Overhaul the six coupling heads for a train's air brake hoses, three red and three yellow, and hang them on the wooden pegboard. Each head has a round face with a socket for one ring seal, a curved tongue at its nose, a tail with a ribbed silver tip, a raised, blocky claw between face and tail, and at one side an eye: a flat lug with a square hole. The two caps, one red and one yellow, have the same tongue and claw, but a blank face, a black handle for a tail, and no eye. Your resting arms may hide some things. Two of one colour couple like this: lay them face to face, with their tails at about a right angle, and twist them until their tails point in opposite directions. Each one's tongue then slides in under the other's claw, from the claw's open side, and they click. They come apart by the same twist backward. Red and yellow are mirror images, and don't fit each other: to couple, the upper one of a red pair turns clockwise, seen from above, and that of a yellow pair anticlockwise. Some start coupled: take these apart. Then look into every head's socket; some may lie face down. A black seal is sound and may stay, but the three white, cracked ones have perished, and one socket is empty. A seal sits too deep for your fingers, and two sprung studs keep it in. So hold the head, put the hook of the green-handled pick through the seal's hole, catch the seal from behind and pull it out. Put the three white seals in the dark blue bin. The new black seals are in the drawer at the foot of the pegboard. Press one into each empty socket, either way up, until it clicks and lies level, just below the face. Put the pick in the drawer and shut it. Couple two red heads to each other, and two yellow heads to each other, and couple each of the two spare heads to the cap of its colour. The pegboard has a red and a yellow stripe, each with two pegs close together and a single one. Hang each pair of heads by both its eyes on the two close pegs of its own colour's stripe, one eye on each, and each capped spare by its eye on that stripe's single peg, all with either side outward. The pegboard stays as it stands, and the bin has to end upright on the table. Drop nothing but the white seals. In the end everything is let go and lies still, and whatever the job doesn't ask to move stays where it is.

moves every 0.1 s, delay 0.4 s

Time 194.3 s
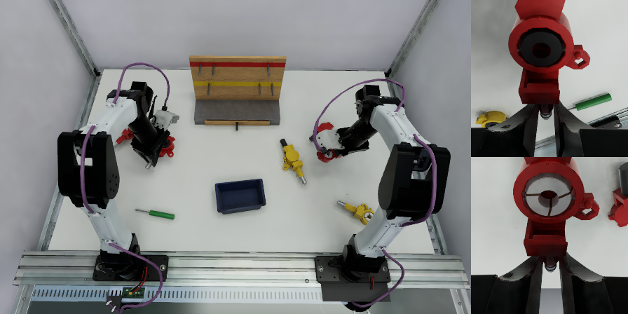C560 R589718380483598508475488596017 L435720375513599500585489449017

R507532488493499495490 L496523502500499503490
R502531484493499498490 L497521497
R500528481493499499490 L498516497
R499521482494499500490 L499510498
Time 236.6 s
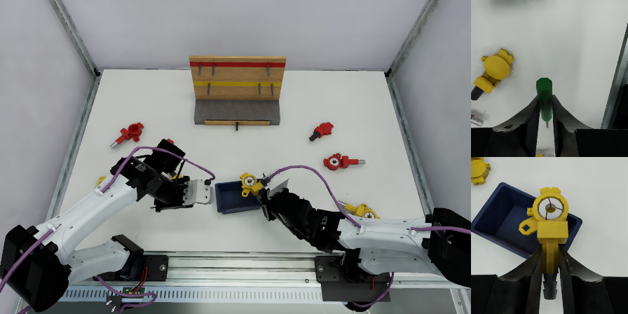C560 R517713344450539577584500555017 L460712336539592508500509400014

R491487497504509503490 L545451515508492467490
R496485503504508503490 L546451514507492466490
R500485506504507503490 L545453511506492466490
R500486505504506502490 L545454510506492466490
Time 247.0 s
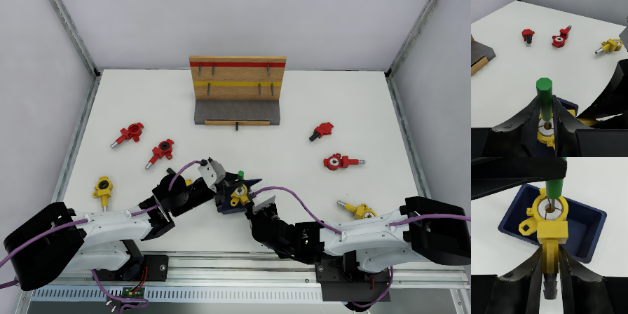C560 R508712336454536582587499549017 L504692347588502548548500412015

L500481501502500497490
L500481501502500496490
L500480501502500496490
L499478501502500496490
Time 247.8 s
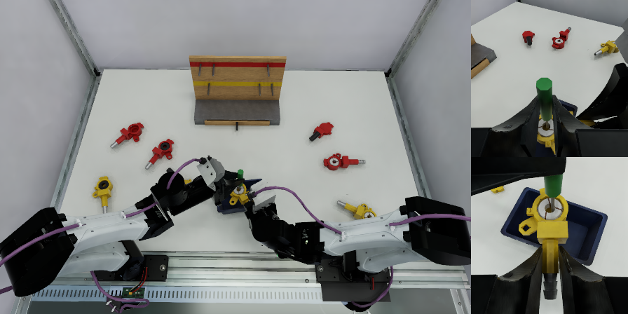C560 R507710336454534582587501549017 L504690347588502548548500412015

R502504499499500497490 L495457499507500488490
R501503500 L495458498506500488490
L496466499505500490490
R497498500 L497473499503500492490
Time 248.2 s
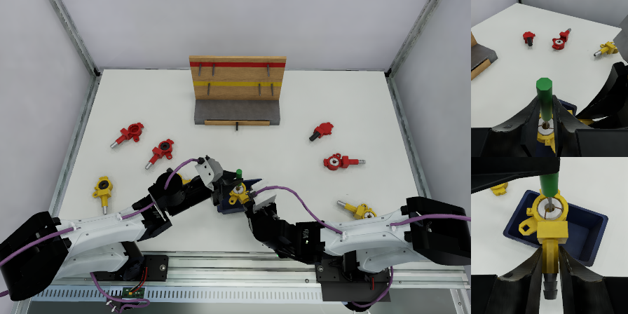C560 R508710336454534582587501549017 L503687346588500548548501412015

R497497500 L499480500502500494490
R497497500 L499485500501500496490
R497498500 L500487501500500496490
R498499500 L500487501500500496490
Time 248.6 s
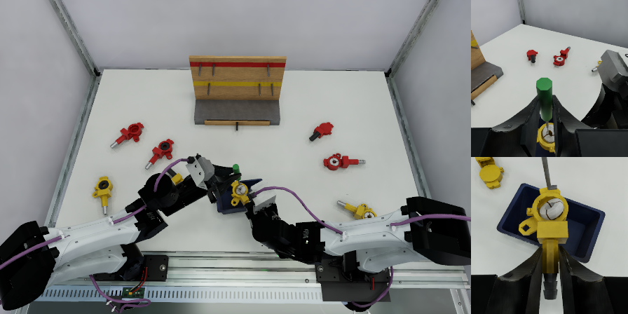C560 R509711336455536582587498549017 L501679345587489548549502413015

L500488501500500497490
L500488501500500497490
L500488501500500497490
L500490501
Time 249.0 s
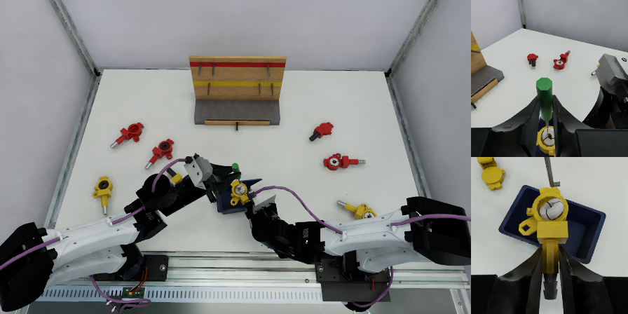C560 R508711336455535582587499549017 L501678345587488548549502413015

L500496500
hold
L500503500
L500504500
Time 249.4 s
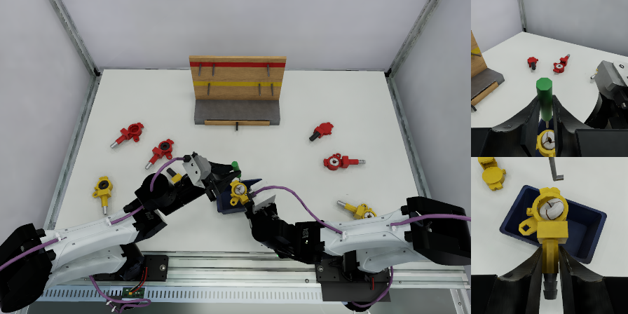C560 R508711336454536582587499549017 L501675346586485548549501413015

L500503500
L500503500
L500503500
hold
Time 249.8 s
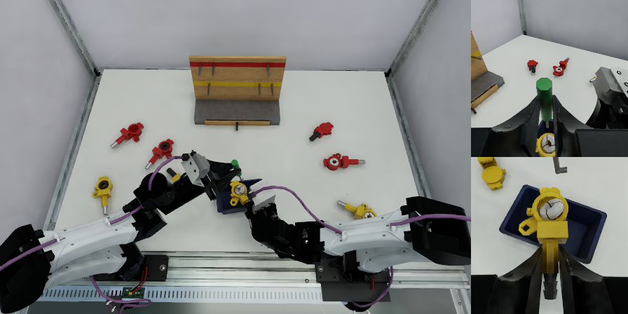C560 R508711336454536582587499549017 L501674346586485548549500413015

hold
hold
hold
L501502500
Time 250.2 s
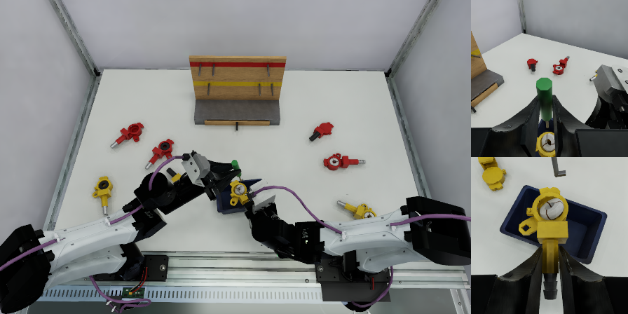C560 R508711336454535582587499549017 L501675346586486548549500413015

L501504500499500502490
L502509501498500504490
L503514501497500506490
L504517502496500508490
L504519502496500509490
L504520502496500510490
L504520502496500509490
L504517502497500508490
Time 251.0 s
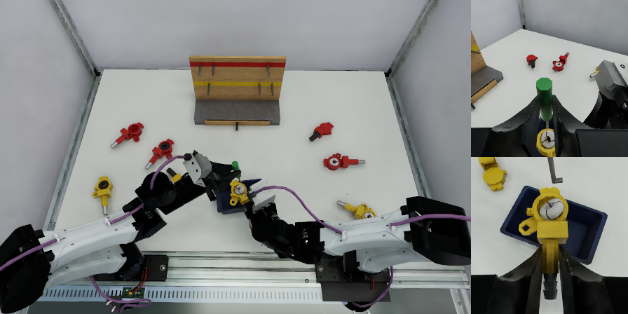C560 R508711336454535582587500549017 L501677346587490549549499413015

L503515501498500506490
L502513501499500505490
L502509501501500504490
L502509501501500503490
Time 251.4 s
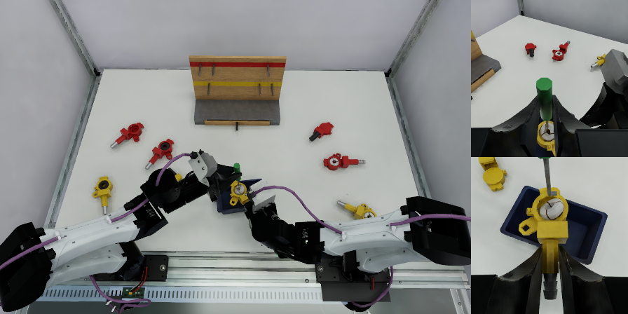C560 R508711336454535582587500549017 L502682346587499549549498413015

L502509500
L501508500
L501507500
L500505499
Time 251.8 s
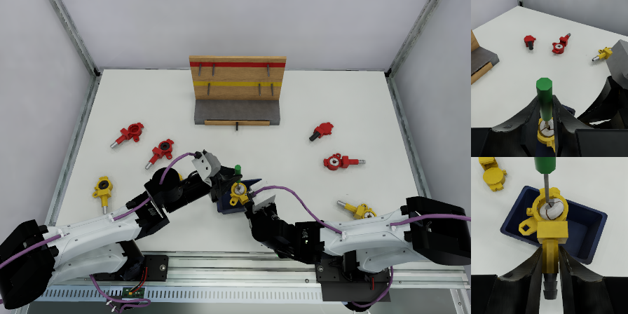C560 R508711336454535582587500549017 L502684347587502549549498413015

L500505499
L500505499
L500505499
L500505499
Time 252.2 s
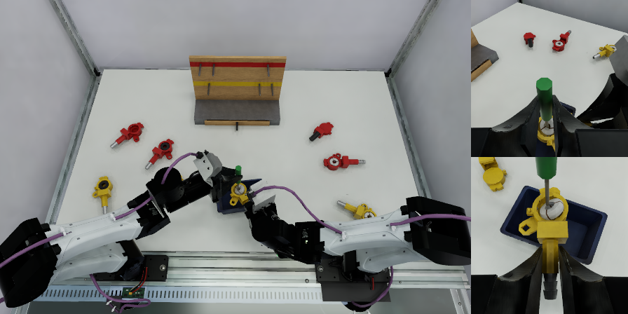C560 R508711336454535582587500549017 L503685347587503549549498413015

L499505499
L499505500
L499504500
L499503500
L500503500
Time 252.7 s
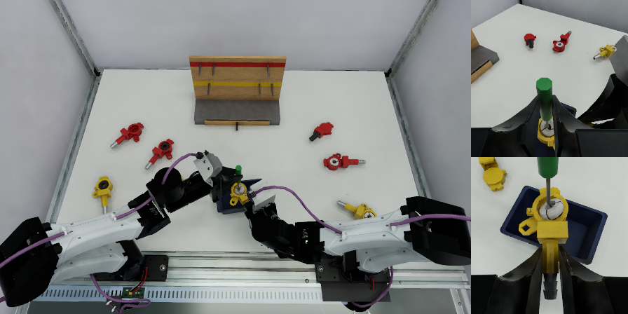C560 R508711336454535582587500549017 L503685347587502549549499413015

L500503500
L500503500
L500503499
L500503499
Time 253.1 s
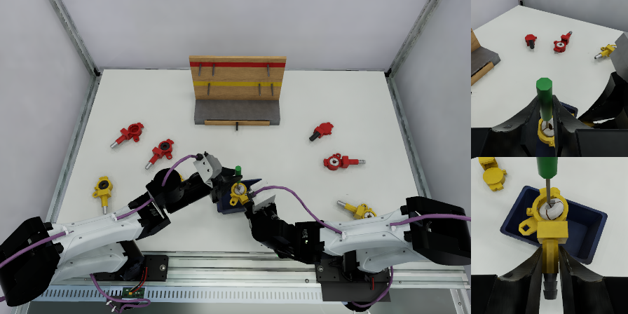C560 R508711336454535582587500549017 L502685347587502549549500413015

L500503500
L500503500
L500503499
L500502499
L500502499
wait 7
L500501498
L501500497
L500500497
L500499498
L500494500
L500493500
L500493500
L500493501
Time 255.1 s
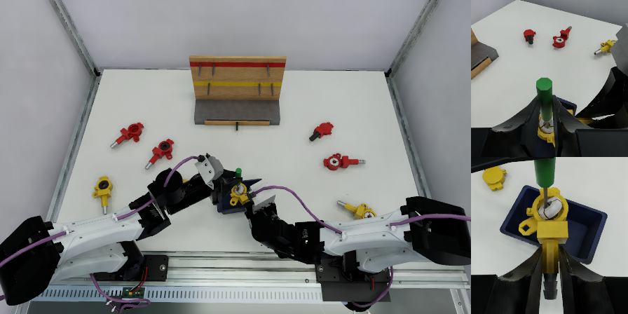C560 R508711336454535581587499549017 L502688346587505549549500413015

L500494501
L500494501
L500494501
L500494501
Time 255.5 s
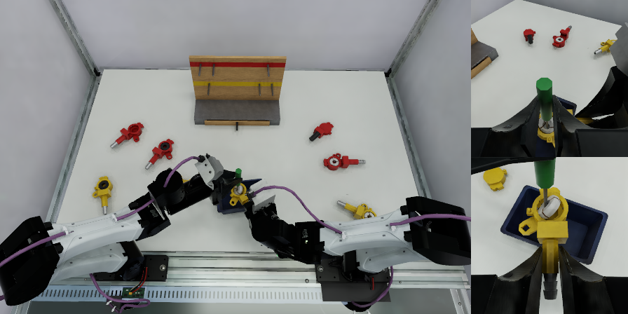C560 R508711336454535581587500549017 L502687346587505549549500413015

L501495501
L501496501
L501497501
L501497501
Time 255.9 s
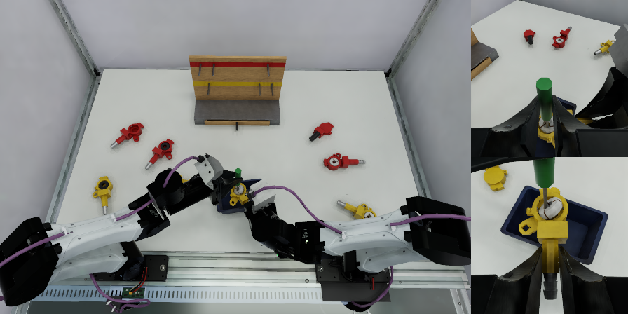C560 R508711336454535581587500549017 L502687346587504549549500413015

L501496501
L501497501
L501497501
L501497501
L501497501
L501497501
L501498501
L500498501
L500498501
L500498501
L500498500
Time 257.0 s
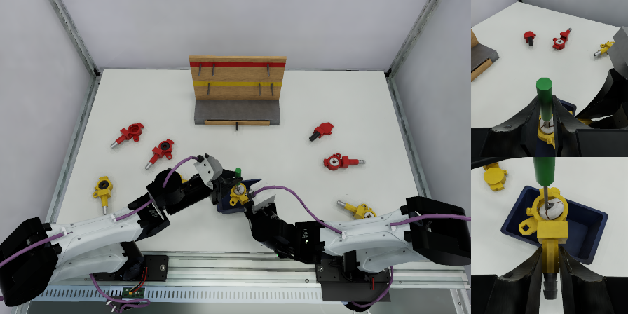C560 R508711336454535581587500549017 L502687346587503549549500413015

L500498501
hold
hold
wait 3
L500501500
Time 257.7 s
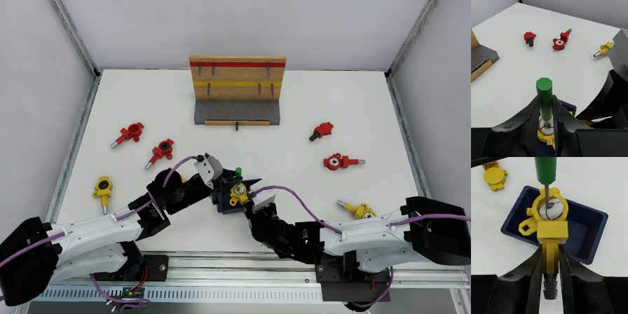C560 R508711336454535581587500549017 L503686346587503549549500413015

hold
L499504500
L499506500
L499509500
L499513499
L498514499
L497517498
L496520497
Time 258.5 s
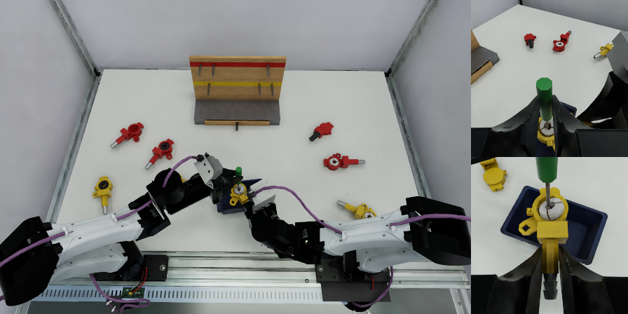C560 R508711336454535582587500549017 L503685346587502549549500413015

L496521497498501503490
L496521497498501503490
L496521497498501503490
L496518497498500503490
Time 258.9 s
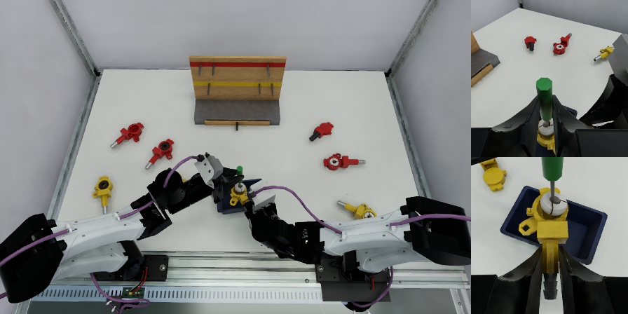C560 R508711336454535582587499549017 L503686347587500549549501413015

L496516498
L496513498
L496513498
L496514498
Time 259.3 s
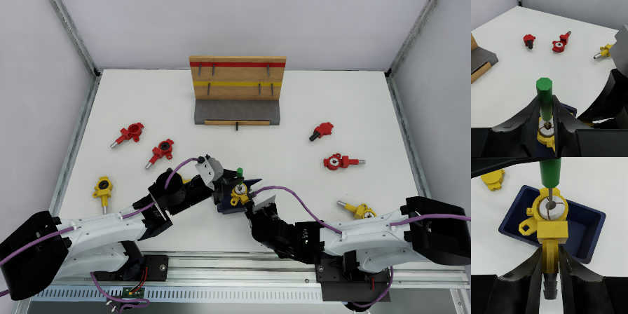C560 R508711336455535582587499549017 L504688347588501548548501412015

L496514498498500502490
L496513498
L497510499
L497509499
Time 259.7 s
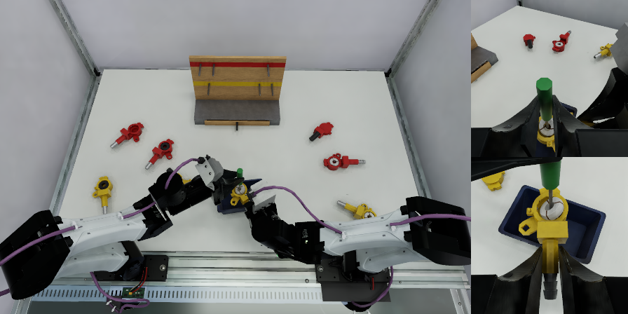C560 R508711336455535582587499549017 L503688346588501548548501412015

L498508499498500503490
L498508499498500503490
L499508500498500503490
L499508500498500503490
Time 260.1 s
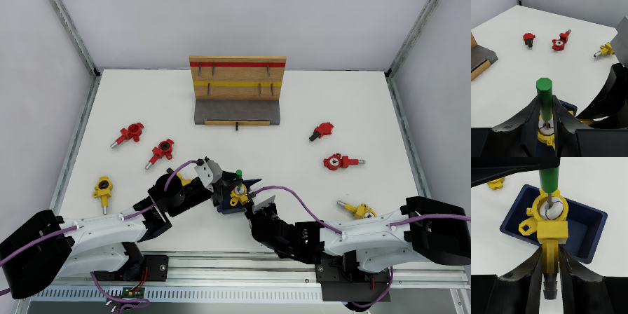C560 R508711335454536581587499549017 L503689346588500548548500412015

L499507499498500503490
L499507500
L499507500
R501498501 L499506500
R501498502 L499505500
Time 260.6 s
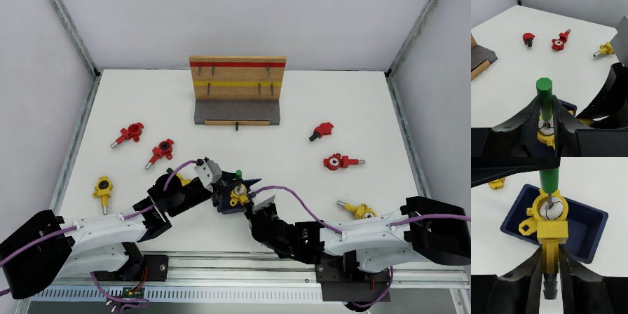C560 R508711335454536581587499550017 L503689346588500548548500412015

R501498502 L499505500
R501498502 L499505500
L500498501
L501496501
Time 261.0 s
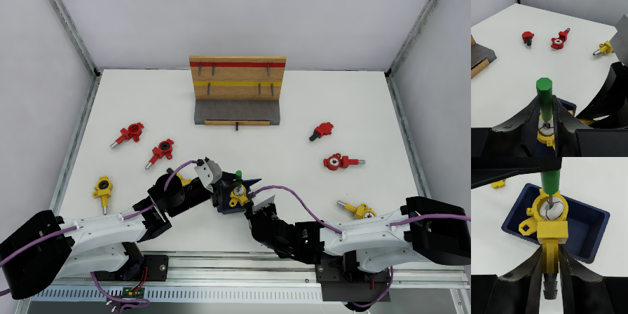C560 R507711335453536581586500550017 L503690346588501548548500412015

L501496501
L501496501
L501496501
L501497501
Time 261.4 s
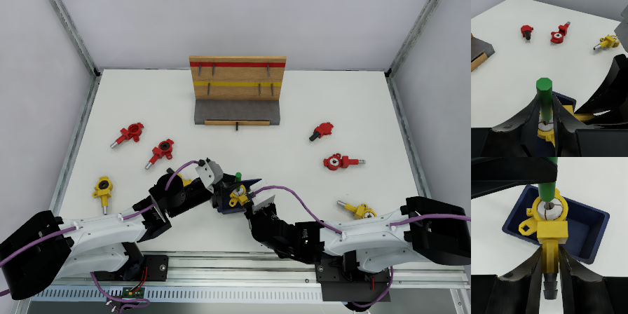C560 R507711335453536581587500550017 L502692346588505548548500412015

L501497501
L501497501
L500497500
L500497500
L500498501
L499500501
L500500502
L501502503
L503502504
L505503504
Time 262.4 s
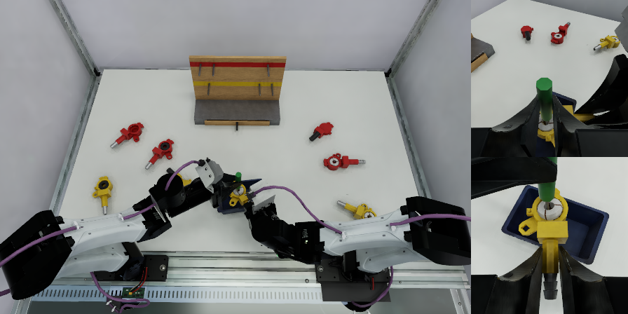C560 R508711336454535581587500549017 L503692346588504548548500412015

R498501499 L505502504
R497500499 L504501504
R496499499 L503500503
R495498498 L502500502
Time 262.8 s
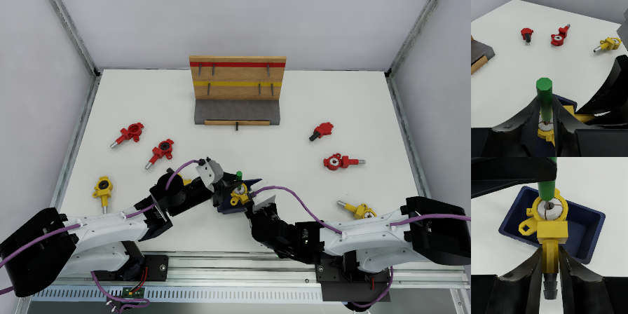C560 R508711336456535582588498548017 L503692346588503547547500412014

R495498498500498503490 L502498502
R495498498 L501496502
R496498499 L501492502
R496499499 L501489501500499500490
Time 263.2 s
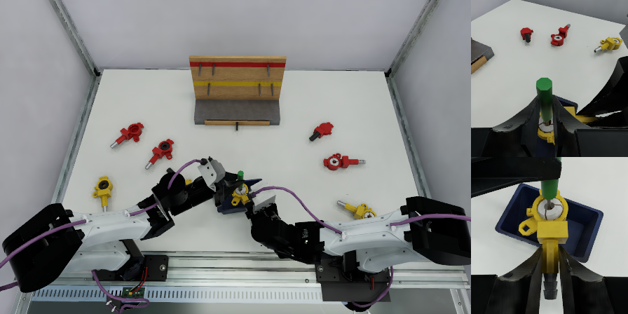C560 R509711336456536582588497548017 L504692347588503547547500412014

R498500499 L500488500501499499490
R499503498 L500487499
R501504498 L500485498502501498490
R501505498 L501483498502501497490
